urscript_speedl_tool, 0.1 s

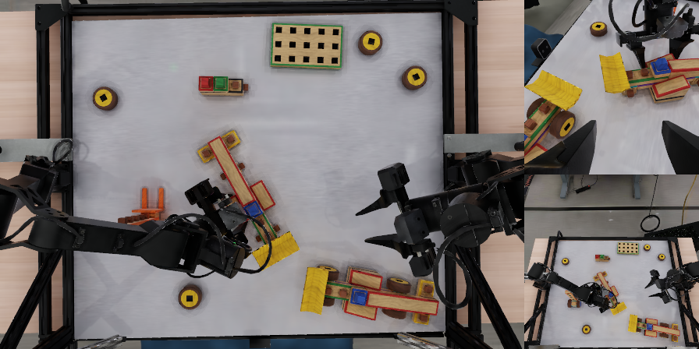R 181 653 -87, -74 61 -27, -33 1 94, 44. L -61 839 -77, 44 86 25, -49 -1 87, 63. Camera 858, 0 100 0, 100 0 0

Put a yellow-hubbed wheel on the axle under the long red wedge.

speedl(in_tool([0.000, 0.000, 0.000, 0.00, 0.00, 0.00]), a=5) # right
rq_move(104) # right
speedl(in_tool([0.000, 0.000, 0.000, 0.00, 0.00, 0.00]), a=5) # left
rq_move(184) # left
